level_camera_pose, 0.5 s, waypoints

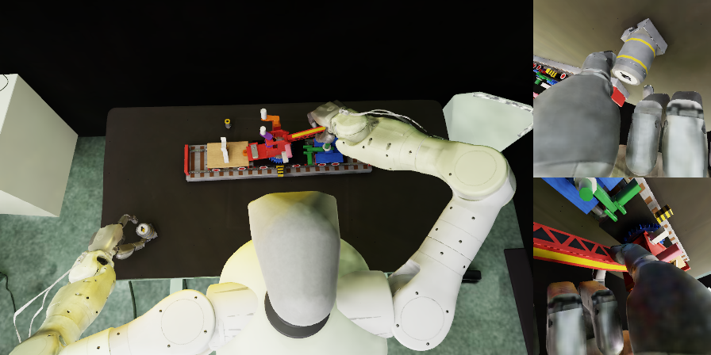R 133 1117 523, -17 98 2, 14 4 -99, 13, tips -28 -86 195, -26 -105 196, -15 -76 99, 4 -80 92, 22 -87 79. L -414 1235 240, 44 87 24, -49 1 87, 56, tips -41 73 198, -39 139 197, -12 79 97, 5 80 91, 24 86 80. Camera 1301, -1 95 32, 100 1 0
R533779381483598502514504401013t500500500i500500500m500500500r500500500l500500500 L397809310544587524451501587056t500500500i500500500m500500500r500500500l500500500

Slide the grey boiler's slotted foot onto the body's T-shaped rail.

R533779381483598502513504401004 L399816311543587524450501587058
